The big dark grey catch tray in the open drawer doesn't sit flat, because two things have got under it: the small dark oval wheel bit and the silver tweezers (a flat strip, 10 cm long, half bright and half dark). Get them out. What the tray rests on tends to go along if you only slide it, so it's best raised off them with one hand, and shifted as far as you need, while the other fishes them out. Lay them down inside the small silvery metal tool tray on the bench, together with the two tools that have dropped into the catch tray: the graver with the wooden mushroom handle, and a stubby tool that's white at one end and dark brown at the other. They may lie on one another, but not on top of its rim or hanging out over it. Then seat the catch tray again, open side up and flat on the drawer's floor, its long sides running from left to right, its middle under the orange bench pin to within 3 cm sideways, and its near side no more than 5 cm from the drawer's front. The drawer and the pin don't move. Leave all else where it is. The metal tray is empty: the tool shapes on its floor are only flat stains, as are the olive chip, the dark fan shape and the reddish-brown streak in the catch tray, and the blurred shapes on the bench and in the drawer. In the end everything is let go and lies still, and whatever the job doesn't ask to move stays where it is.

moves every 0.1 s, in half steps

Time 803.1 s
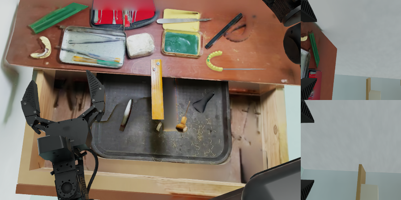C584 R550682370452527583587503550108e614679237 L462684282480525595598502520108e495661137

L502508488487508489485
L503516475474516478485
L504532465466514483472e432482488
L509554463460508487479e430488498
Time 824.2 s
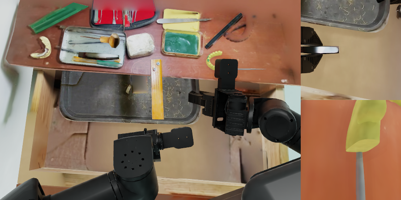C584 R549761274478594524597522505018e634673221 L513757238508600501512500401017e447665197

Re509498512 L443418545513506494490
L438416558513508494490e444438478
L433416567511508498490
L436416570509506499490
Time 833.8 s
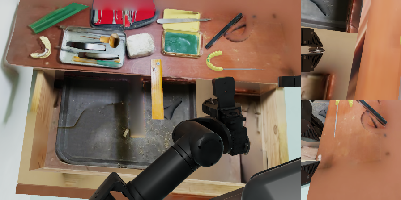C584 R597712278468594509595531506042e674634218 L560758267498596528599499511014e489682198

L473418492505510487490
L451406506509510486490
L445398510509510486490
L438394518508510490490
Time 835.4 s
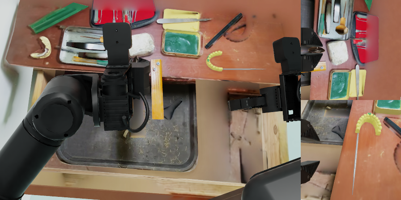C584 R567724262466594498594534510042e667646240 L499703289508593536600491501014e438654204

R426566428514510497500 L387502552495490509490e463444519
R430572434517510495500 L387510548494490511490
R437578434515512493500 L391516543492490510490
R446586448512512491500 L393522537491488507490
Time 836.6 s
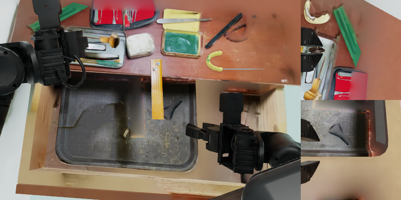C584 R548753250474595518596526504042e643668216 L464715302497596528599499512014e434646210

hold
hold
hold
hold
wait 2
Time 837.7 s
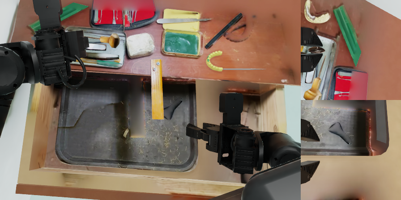C584 R548755250474595518597526505042e643668216 L464715302497596527599499512018e434646210

R493526506 L500498500500500500505
R491530507 L497496501
R491526507500500500494 L497484501
R491520507500500500494 L497472501
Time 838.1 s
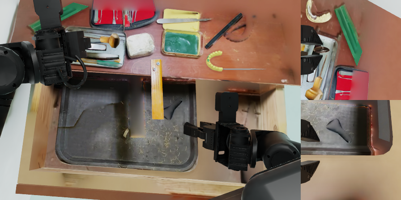C584 R547760251474595518597525505039e640670217 L465714301498596527599499512021e434645211

R492514505500500500489 L496454505501502503507
R493510502500500500492 L496442505501502503507
R496504501500500500465 L498442506502500501506
R496500501500502500468 L497450503
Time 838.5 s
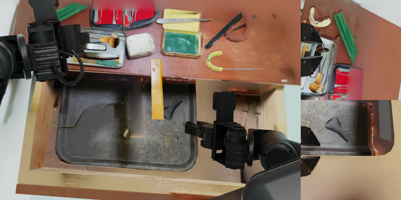C584 R546762251474595518597525504020e639670217 L465704302497596527599499512027e432642212

R496498501500502500479 L497466501
R500500500500500500482 L497478501
R506498500500500500483 L500490500
R513496500500500500483 L499494502e490482498
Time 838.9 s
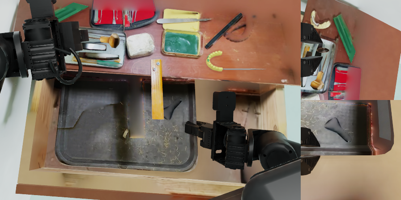C584 R546762251474595518597526504018e640670217 L465700302497596527599499512028e431640212

R536496500 Le490480498
R554498503 L497496501
R565500502
R566500501
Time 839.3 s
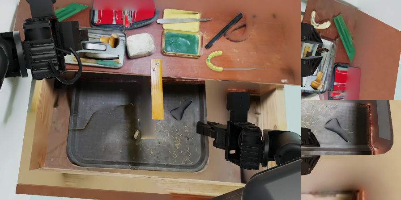C584 R555761251473595518596527504018e647666218 L464700302497596527599500512028e430638212

R555502501
R542504502
R525502503 Le492486497
R515502501 Le492484497
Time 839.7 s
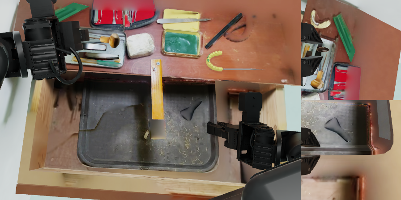C584 R562761251473595518596526504018e652662218 L465700302497596527599499512028e430637212

R508500501
R508500503
R505500504
R505500504
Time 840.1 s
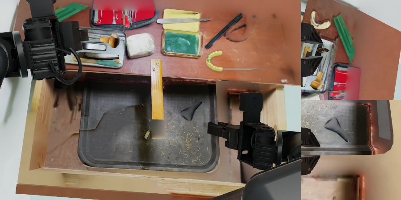C584 R562761251473595518596526504018e652662218 L464700302497596527599500512028e429636212

R505500504
R504500501
R504502501
hold
R501500503500500500516
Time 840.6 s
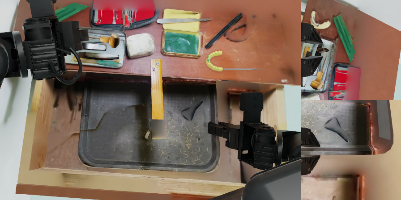C584 R563761251474595518597526504018e653662218 L464700302497596527599500512028e429636212

R502500501500500500516
R501494498500500500523
R498488495499500502515
R502472494499500502509
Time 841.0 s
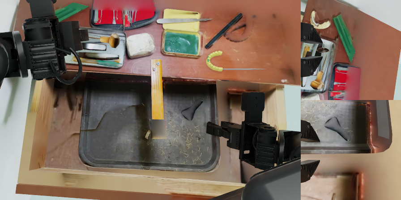C584 R564760251475595519597525504040e654661218 L464700302497596527599500512028e429636212

R507458492
R514442507496498505500
R523432525490498509500
R524438539493498508500
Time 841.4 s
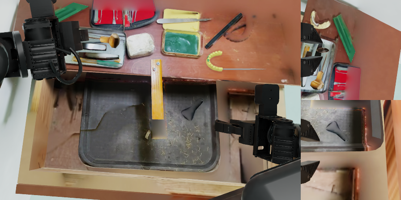C584 R568749253472595514596528503042e661655223 L464700302497596527599500512028e429636212

R519448535495498507500
R508468518
R504480512
R498490499
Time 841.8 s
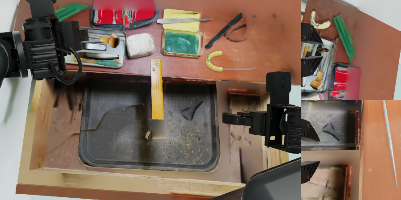C584 R571743257470595512595530503042e666650227 L464700302497596527599500512028e429636212

R498494499
R494496498
R494498498
R494498498
R494496498
R494498498
